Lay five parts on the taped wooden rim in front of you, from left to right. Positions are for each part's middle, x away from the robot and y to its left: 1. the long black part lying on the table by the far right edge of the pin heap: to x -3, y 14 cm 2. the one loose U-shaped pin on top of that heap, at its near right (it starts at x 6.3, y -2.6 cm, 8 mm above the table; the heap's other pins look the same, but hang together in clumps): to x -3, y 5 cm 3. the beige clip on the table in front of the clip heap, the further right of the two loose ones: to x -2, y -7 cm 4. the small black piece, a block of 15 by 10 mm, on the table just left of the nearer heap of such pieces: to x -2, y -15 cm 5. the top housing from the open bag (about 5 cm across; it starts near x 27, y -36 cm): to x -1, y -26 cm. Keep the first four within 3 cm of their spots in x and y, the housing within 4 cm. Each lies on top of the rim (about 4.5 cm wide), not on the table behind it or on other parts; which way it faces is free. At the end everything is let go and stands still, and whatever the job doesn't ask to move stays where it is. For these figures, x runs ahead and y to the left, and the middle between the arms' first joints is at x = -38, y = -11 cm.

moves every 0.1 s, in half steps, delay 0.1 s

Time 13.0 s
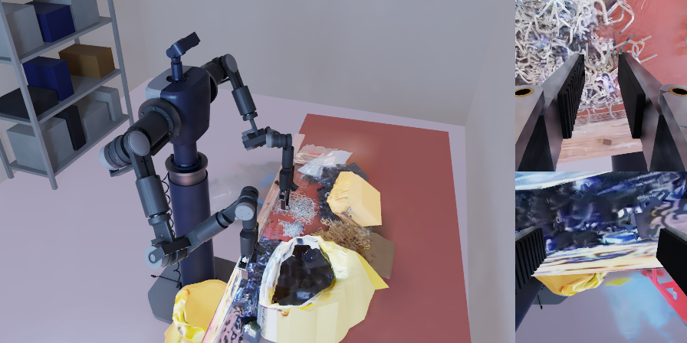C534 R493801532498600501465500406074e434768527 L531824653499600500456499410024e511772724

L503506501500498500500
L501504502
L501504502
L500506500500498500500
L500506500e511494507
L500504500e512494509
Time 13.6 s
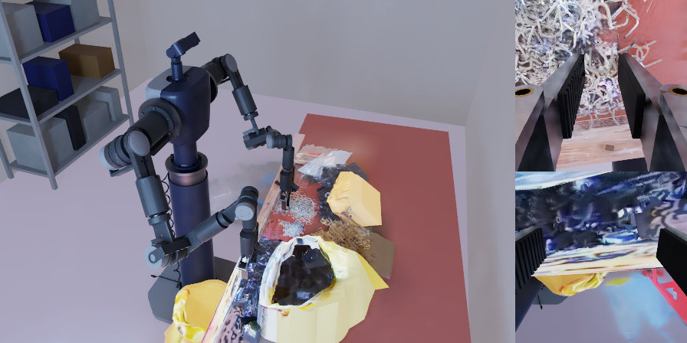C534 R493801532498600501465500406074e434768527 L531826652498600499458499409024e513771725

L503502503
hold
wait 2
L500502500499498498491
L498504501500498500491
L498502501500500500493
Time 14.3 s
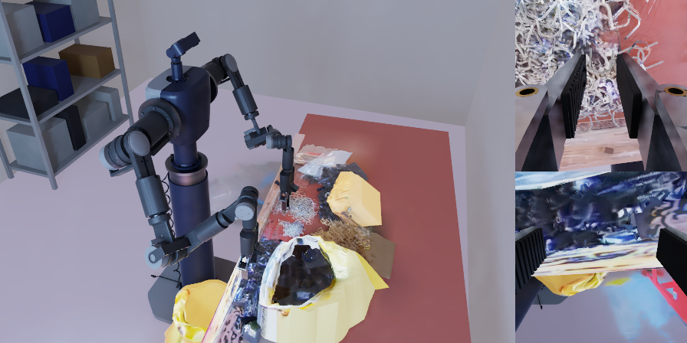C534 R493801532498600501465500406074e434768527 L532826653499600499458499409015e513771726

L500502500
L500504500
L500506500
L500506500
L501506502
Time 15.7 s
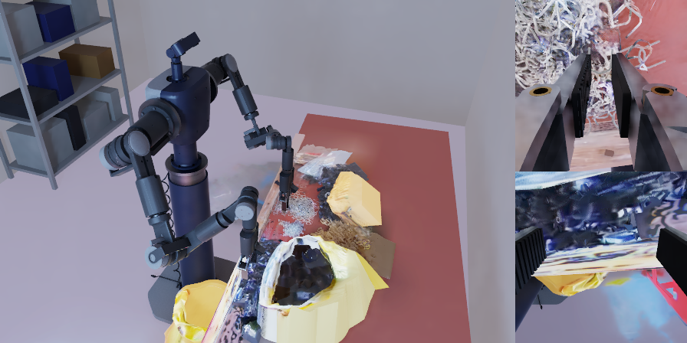C534 R493801532498600501465500406074e434768527 L531827653499600499458499409015e513772726

L502502499500500500494
L500504500500500500494
hold
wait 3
L500492500
L500482500
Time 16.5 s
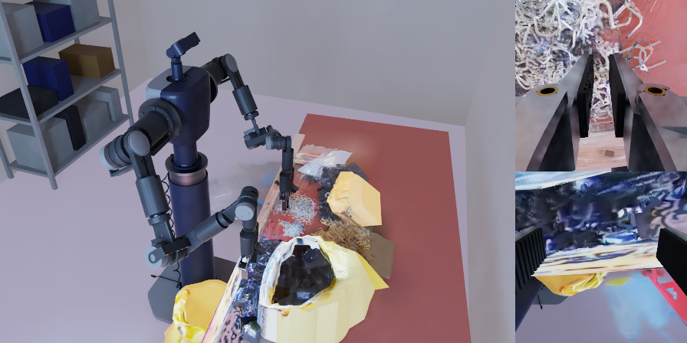C534 R493801532498600501465500406074e434768527 L531827653500600499458499409011e513771726

L496468508
L493458515
L489458523
L484462531
L490480519
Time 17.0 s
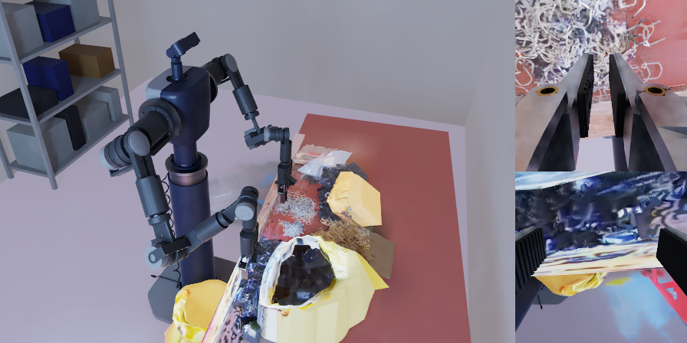C534 R493801532498600501465500406074e434768527 L529817658500600500458500409011e514771727

L499496503
hold
hold
L478516534506500504500e500512523
L435544601516500513500e496530565
L427548616517500513500e494534577
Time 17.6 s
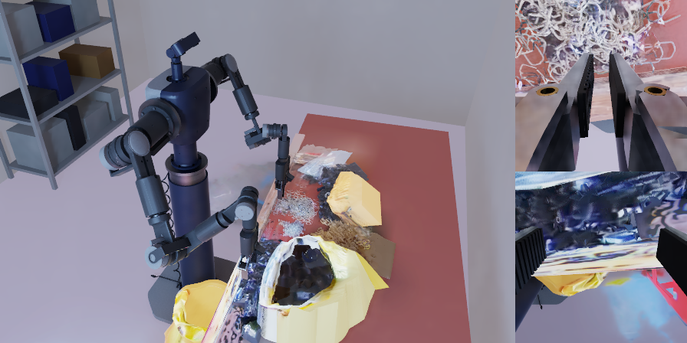C534 R493801532498600501465500406074e434768527 L522820668495600504458502409011e514773731

L466526564510500505500e496516542
L494506517
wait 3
L501502497
L502504499
L500504500
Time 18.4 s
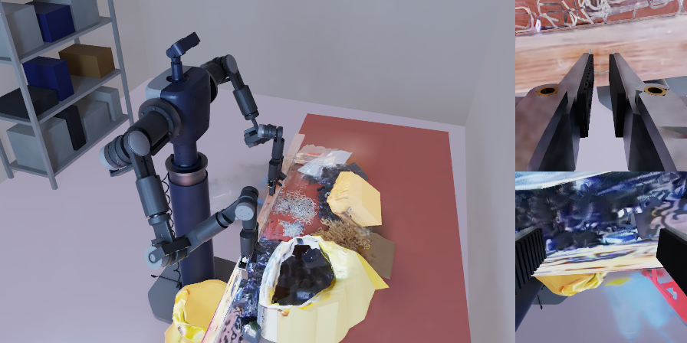C534 R493801532498600501465500406074e434768527 L517824676492599509458505409011e513777738

L500506500e480512492
L500506500e478514491
L493506498
L497504499
L500504500
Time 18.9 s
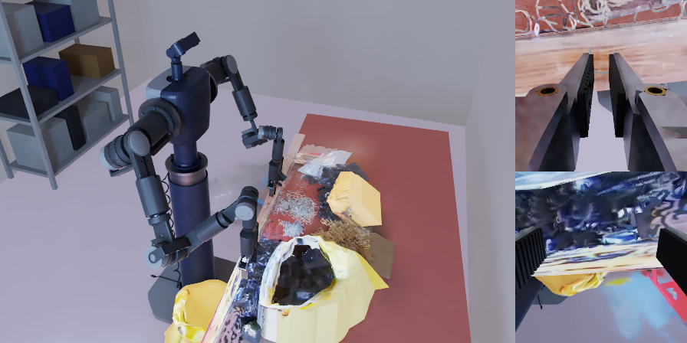C534 R493801532498600501465500406074e434768527 L517825676493599509458505409011e511779738

L500500500
L500500500
L500500500
L500498500
L498496501
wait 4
R500500500500500500462 L500500500500500500516
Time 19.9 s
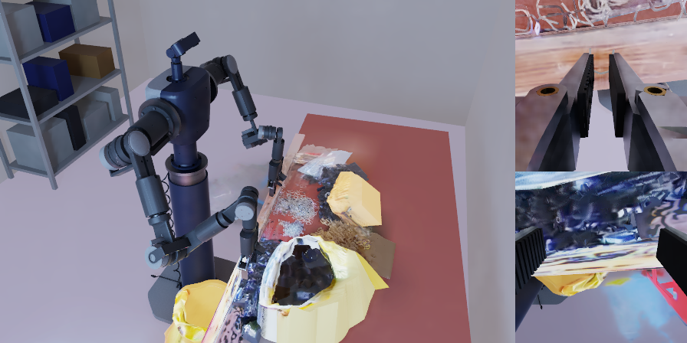C534 R493801532498600501465500406074e435768528 L517825676493599509458505409011e511778737

R500498500500500500462 L500498500500500500516
R511486517500500500473 L502486499500500500512
R521474533500502500492 L502476499
R535456555499502498500e551472517 L521458518e506494493
R546442573499504498500e565462527 L542442538e519486506
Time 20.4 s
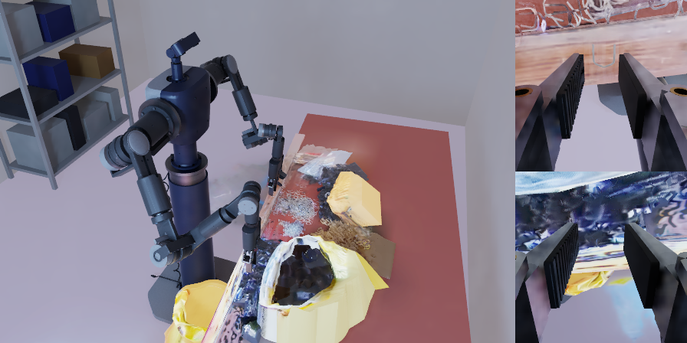C534 R497796539498600501463500407033e441765531 L519820679492599510458506410025e512777737

R550436578 L556438548
R550434580499502498500 L566438557
R551434581499504496500 L570438562
R552434583 L569438560
R544442573499500498500e556446537 L559446551
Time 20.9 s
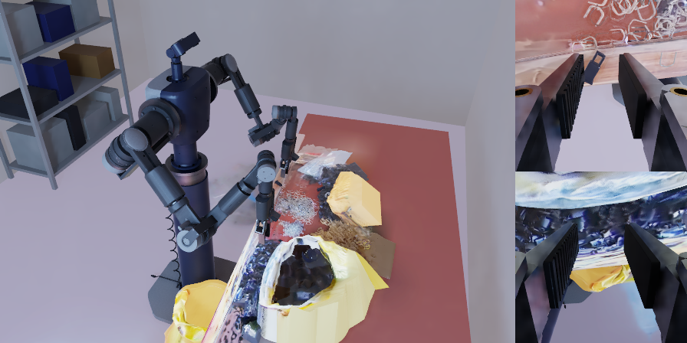C534 R509780559499600500459499409033e458755542 L535803694492599511457506410025e517773739

R539448565499502498500e547448530 L547452540e497492474
R522470532 L524474519e502494487
R506490511 L505492502
L500498500
hold
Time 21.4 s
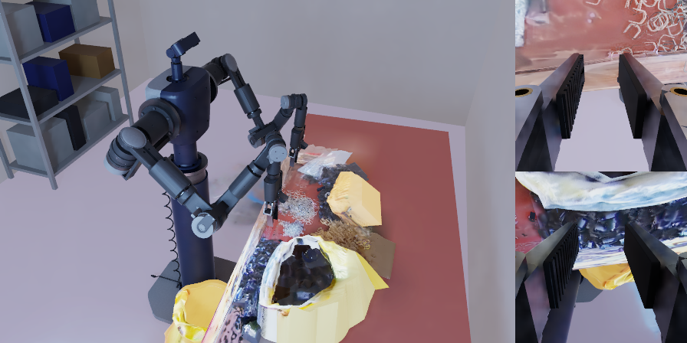C534 R514773567500600500458500409033e465748547 L542797699493599509458505409025e517772735

hold
hold
R507504506e501498502
R523514521503498501500e505496509
R541530542505494502500e509494520
R557546562505494502500e515492529
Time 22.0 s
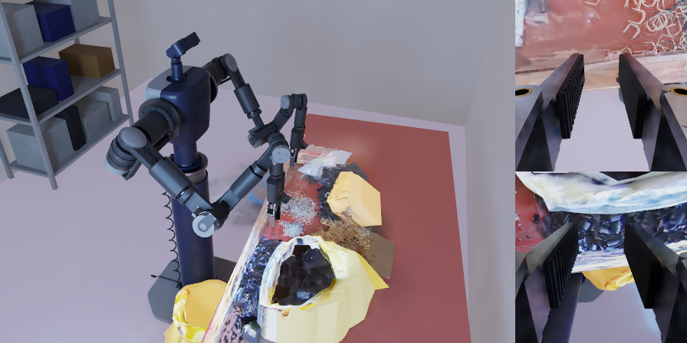C534 R519777572499600501460501408033e466747550 L542797699493599509458505409025e517772735

R562560577506494504500e518490536
R564574587506494504500e519486540
R563586590503496503500e520484544
R559596585e519482546
R549602576e520480548
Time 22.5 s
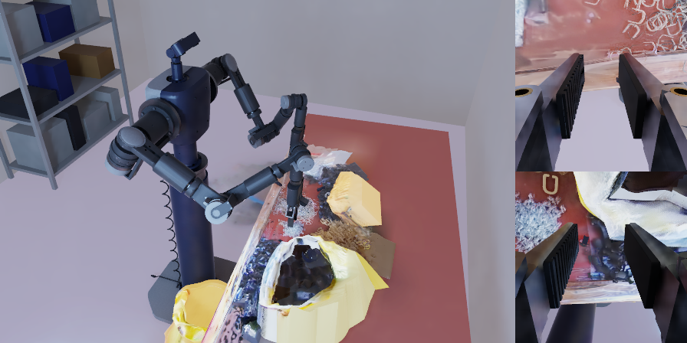C534 R538798593498600506463504407033e471744559 L542797699493599509458505409025e517772735

R542600561497502503500e517478547
R535594545494506502500e517478545
R528582530493506498500e512482538
R521568516493504498500e508486529
R515550505493502498500e506488523
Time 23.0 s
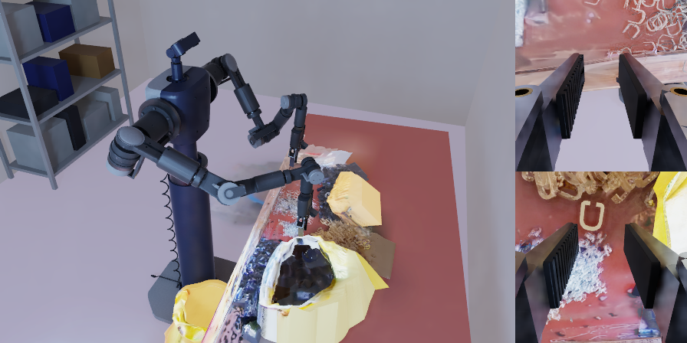C534 R548822604499600501459501409033e474740569 L542797699493599509458505409025e517772735

R509528501e505492513
R503510501e501498504
hold
hold
hold
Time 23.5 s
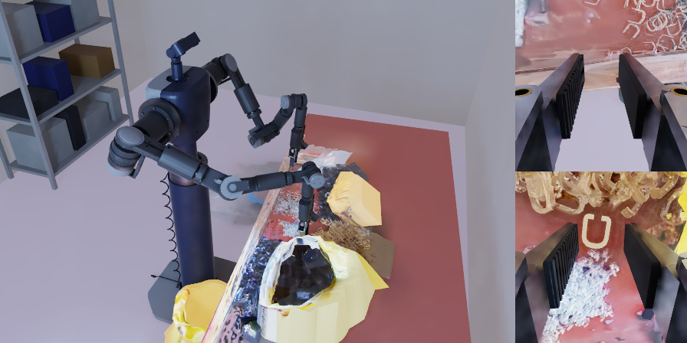C534 R549826604499600500458499409033e475738572 L542797699493599509458505409025e517772735

hold
R501502502
hold
R500504500
R500506500500498500500
R499506503
R499504503500496500500
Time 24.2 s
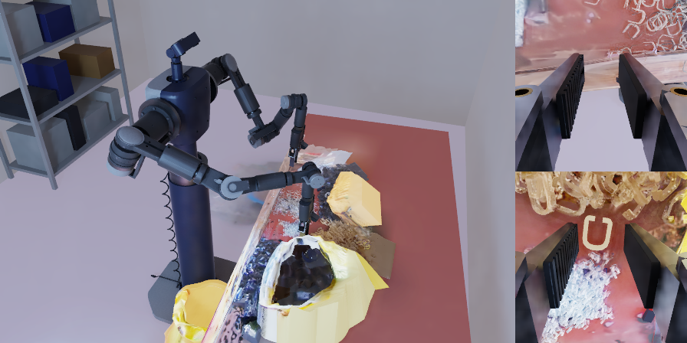C534 R549826604500600500459499409033e475738572 L542797699493599509458505409025e517772735

R500506500
R500506500
R499506503500498500500
R501506502
R500506500
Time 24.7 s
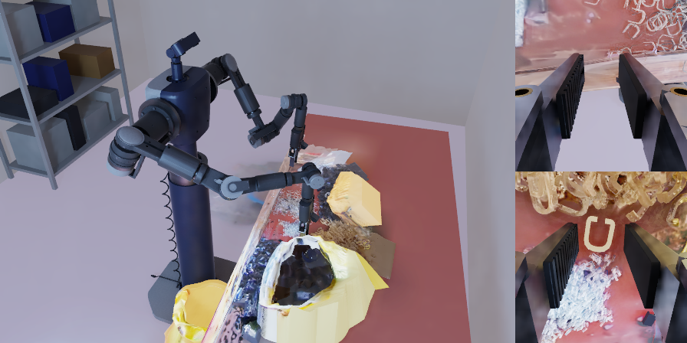C534 R549828605500600500462500408033e475739572 L542797699493599509458505409025e517772735

R498506501
R498506501
R500506500
R500506500
R500506500
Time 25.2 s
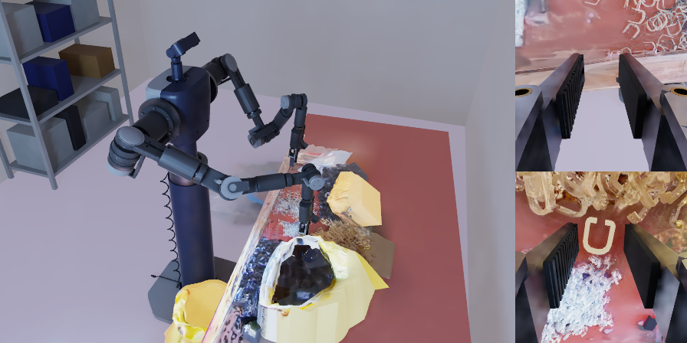C534 R549829605500600500462500408033e475739573 L542797699493599509458505409025e517772735

R500506500
R500506500
R500506500
R500500500
hold
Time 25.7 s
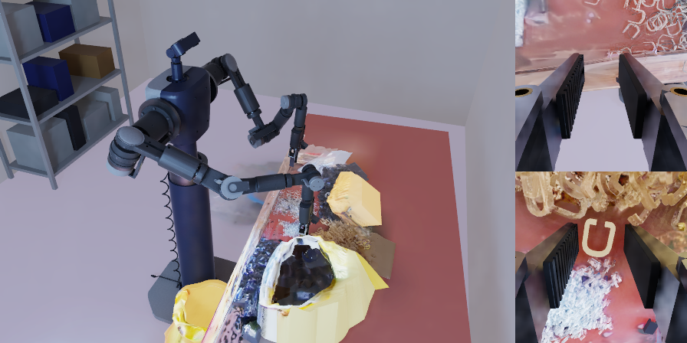C534 R549829604500600500462500407034e475739573 L542797699493599509458505409025e517772735

hold
R499498498
R499496498
hold
hold
hold
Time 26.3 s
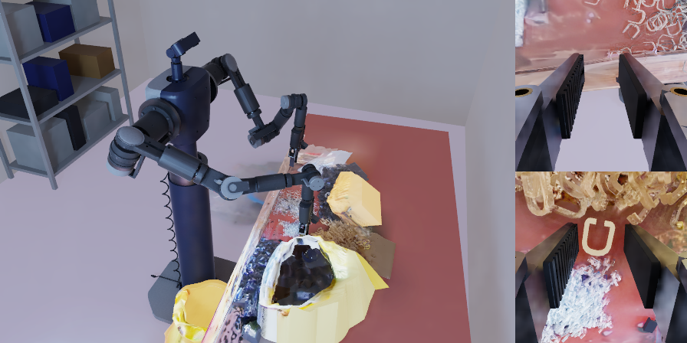C534 R549829604500600500462500408034e475739573 L542797699493599509458505409025e517772735

R500502500500500500480
R500502500500500500480
R500500500500500500488
R500500500500500500493
R500500500500500500493
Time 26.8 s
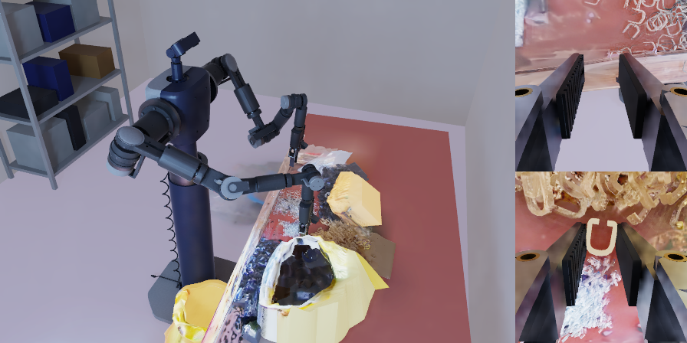C534 R549829604500600500462500408021e475739572 L542797699493599509458505409025e517772735

R500500500500500500493
R500490500
R498482501
R494470507
R490460514
R482460521
R476464528
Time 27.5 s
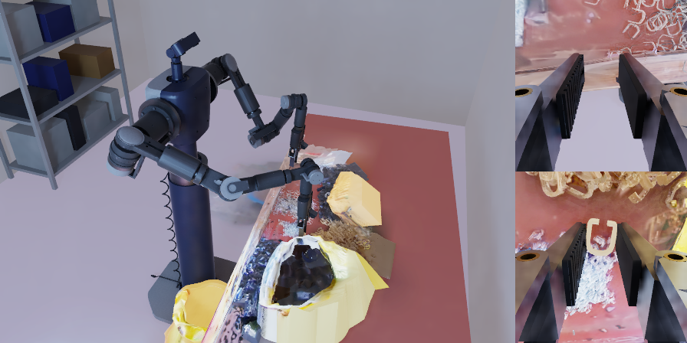C534 R546821608499600500461499408021e475739571 L542797699493599509458505409025e517772735

R487482517
R499496504
hold
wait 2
R485506518e496510506
R451518563498498501490e487532522
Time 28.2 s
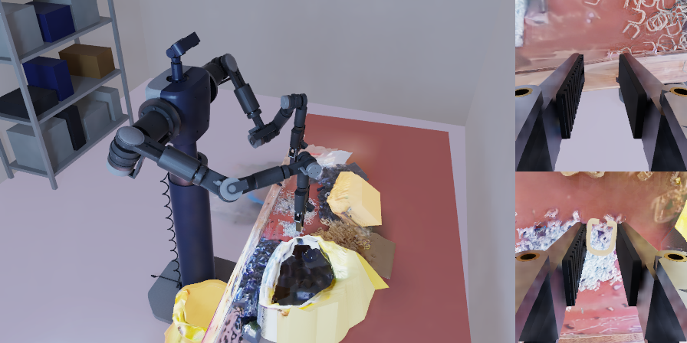C534 R543819611500600500461500408021e473742572 L542797699493599509458505409025e517772735

R408528615497498503490e476556545
R378528649499498503504e466568559
R365518656502496499500e461570561
R379508629504496499490e462558552
R420502585506496498490e474536533
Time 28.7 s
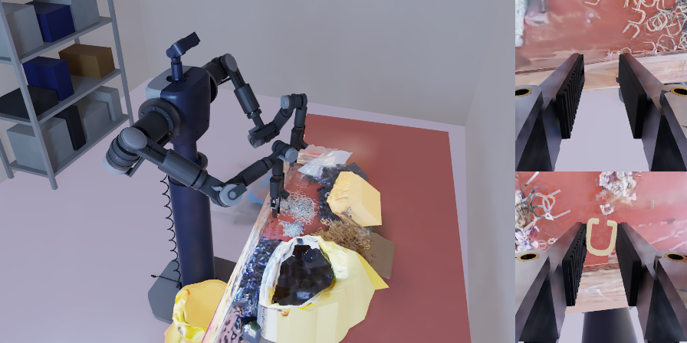C534 R515824644500600498461498408021e467754582 L542797699493599509458505409025e517772735

R466500536504498499504e488516513
R492500507
R498500501500500500490
hold
R500500500500500500504
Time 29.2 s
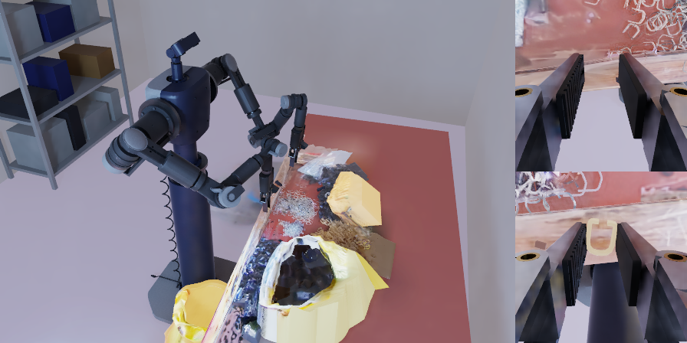C534 R510824648500600499462500407021e464758585 L542797699493599509458505409025e517772735

R500502500
R500504500500500500490
R500504500
R500506500500500500504
R500506500
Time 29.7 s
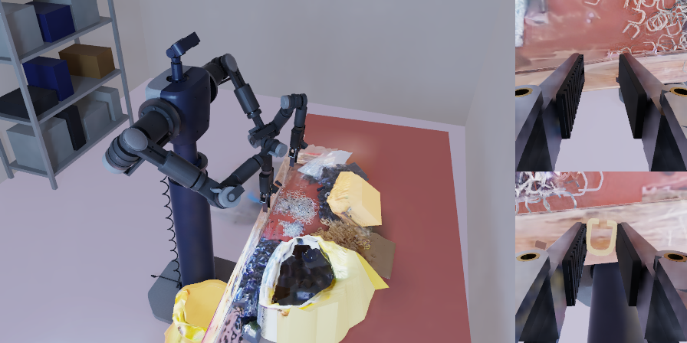C534 R510825649500600500462500407021e464758585 L542797699493599509458505409025e517772735

R500504500500500500490e508490493
R500504500e508488493
R502504495498500501504
R501506497
R500500500500500500490
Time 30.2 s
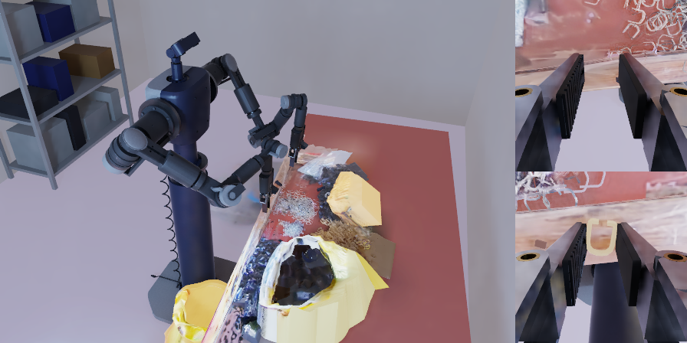C534 R510825649499600500462500408021e465757584 L542797699493599509458505409025e517772735

R500500500
R502500499500500500504
R497498499
R497496499500500500490
hold
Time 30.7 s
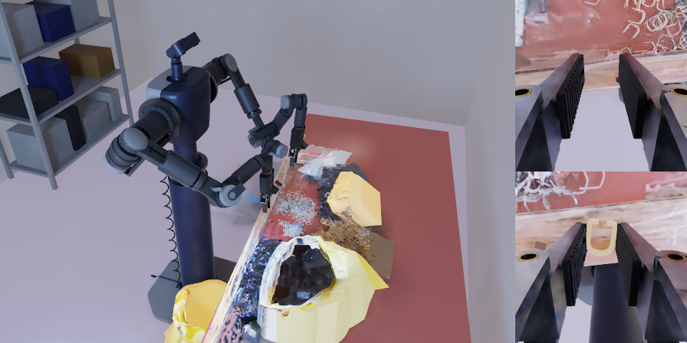C534 R510825649499600500461500408021e465757584 L542797699493599509458505409025e517772735

R500500500500500500504
hold
R502500499500500500514
R500498500500500500512
R500492500500500500509
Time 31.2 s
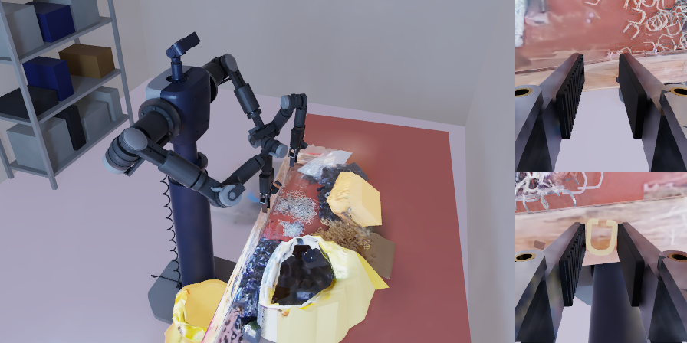C534 R510825649499600500461500408030e465756584 L542797699493599509458505409025e517772735

R501486502
R502472495
R503460490
R510456481e520472478
R514458469e520470467
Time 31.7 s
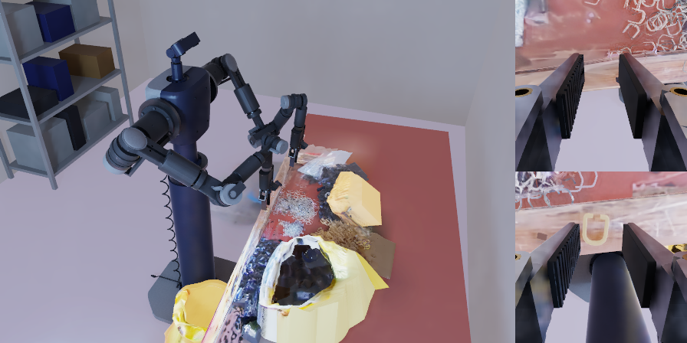C534 R510818647498600501461500408031e467754583 L542797699493599509458505409025e517772735

R514474476
R505492492
hold
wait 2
R506498500501506497500e498504501
R522496496503522497500e491514505
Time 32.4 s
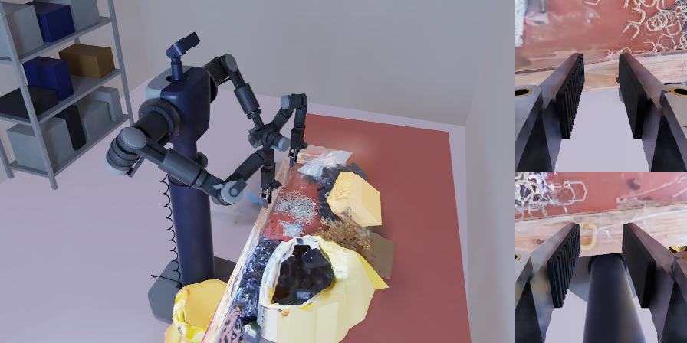C534 R512814644500600500460500408031e468753580 L542797699493599509458505409025e517772735

R538494488507544495500e485526512
R551494477511564494500e476538515
R556500456509580497500e471544519
R552512432509592501500e467548521
R540526411508596504500e462550518
